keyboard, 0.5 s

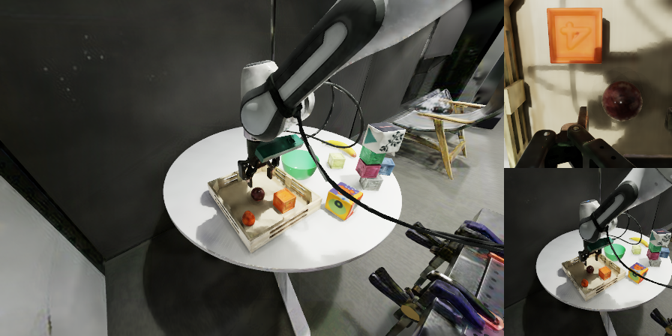R 14 384 477, 1 100 0, -85 1 -53, 76. Camera 476, -2 57 82, 100 4 0

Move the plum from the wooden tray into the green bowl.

> a10 f2 w4
